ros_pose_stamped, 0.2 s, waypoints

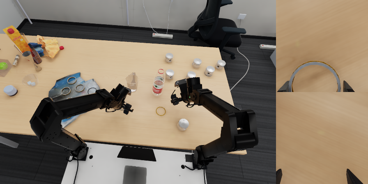R 344 -222 49, 49 19 -85, 37 -93 1, 72. L 264 113 48, 38 -18 -91, -42 -91 0, 58. Camera -158 1 867, 54 3 -84, 6 -100 1
right_pose: {position: {x: 0.3437, y: -0.2221, z: 0.0495}, orientation: {x: -0.945, y: -0.182, z: -0.268, w: 0.048}}
right_gripper: {position: 0.0721}
left_pose: {position: {x: 0.2636, y: 0.1133, z: 0.0478}, orientation: {x: 0.953, y: -0.211, z: 0.212, w: 0.046}}
left_gripper: {position: 0.0578}

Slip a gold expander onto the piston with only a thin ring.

right_pose: {position: {x: 0.3185, y: -0.1964, z: 0.0455}, orientation: {x: -0.939, y: -0.211, z: -0.267, w: 0.056}}
right_gripper: {position: 0.0722}
left_pose: {position: {x: 0.2638, y: 0.1135, z: 0.0476}, orientation: {x: 0.954, y: -0.210, z: 0.211, w: 0.045}}
left_gripper: {position: 0.0453}
